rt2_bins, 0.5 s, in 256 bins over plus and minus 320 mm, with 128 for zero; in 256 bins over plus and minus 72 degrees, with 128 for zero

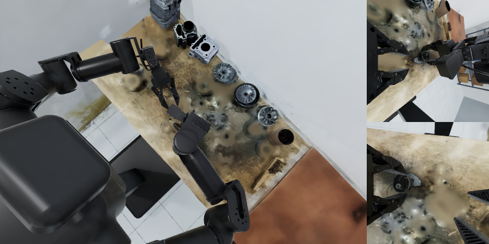R 351 -76 62, 0 0 -100, 98 21 0, 55. L 360 76 136, -19 -73 -66, -95 29 -5, 39. Camera 242 -123 912, 13 13 -98, 74 -67 1

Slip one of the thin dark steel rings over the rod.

0 127 129 117 128 128 128 173 128 128 128 128 128 128 157
